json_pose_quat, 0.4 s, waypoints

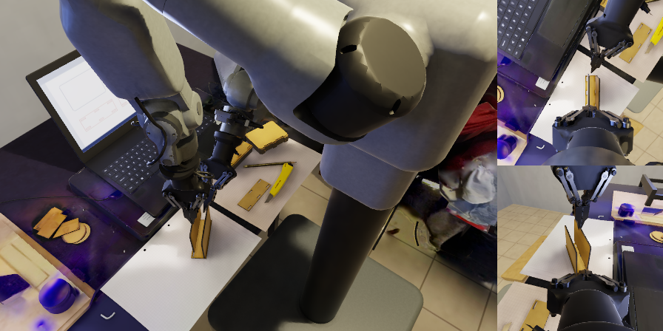R 285 192 28, -19 74 -64, 97 26 1, 0. L 250 259 92, -5 5 -100, -82 -58 1, 2. Camera -107 516 763, 41 -51 -75, -78 -62 0
{"right": {"position": [0.285, 0.192, 0.028], "rotation": [0.332, -0.552, -0.719, -0.261], "gripper": 0.000}, "left": {"position": [0.250, 0.259, 0.092], "rotation": [0.011, -0.887, 0.460, 0.036], "gripper": 0.002}}

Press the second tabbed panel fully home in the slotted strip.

{"right": {"position": [0.284, 0.194, 0.025], "rotation": [0.335, -0.554, -0.717, -0.260]}, "left": {"position": [0.248, 0.260, 0.090], "rotation": [0.015, -0.887, 0.460, 0.035], "gripper": 0.000}}
